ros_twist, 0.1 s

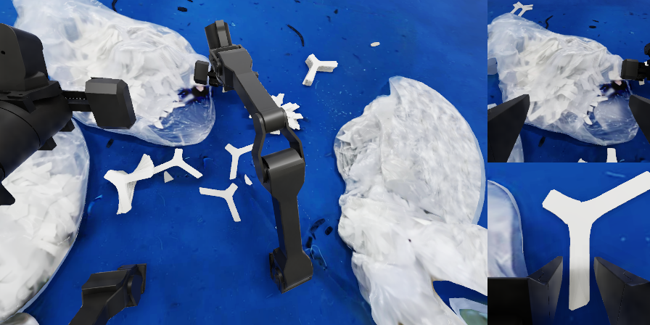R 577 -55 14, 47 -7 -88, -15 -99 0, 28. L 356 199 298, 78 0 -62, 0 -100 -1, 86. Camera 163 2 605, 22 -17 -96, -4 -99 16

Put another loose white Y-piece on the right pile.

right_twist: {linear: {x: 0.005, y: -0.001, z: 0.007}, angular: {x: 0.01, y: -0.03, z: 0.02}}
right_gripper: {position: 0.028}
left_twist: {linear: {x: 0.000, y: 0.000, z: 0.000}, angular: {x: 0.00, y: 0.00, z: 0.00}}
left_gripper: {position: 0.086}
